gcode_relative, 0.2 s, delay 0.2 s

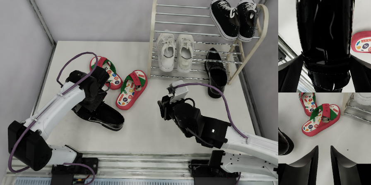R 208 -63 260, 85 44 -29, 43 -90 -8, 21. L 218 228 170, 22 29 -93, 87 -48 5, 84. Camera -170 26 975, 50 1 -86, 2 -100 0

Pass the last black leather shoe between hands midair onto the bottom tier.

T1 G91 G1 X-12.7 Y8.8 Z2.3 A0.8 B-0.6 C0.4 S21.9
T2 G91 G1 X2.4 Y-21.9 Z4.5 A0.4 B0.2 C-4.7 S43.6
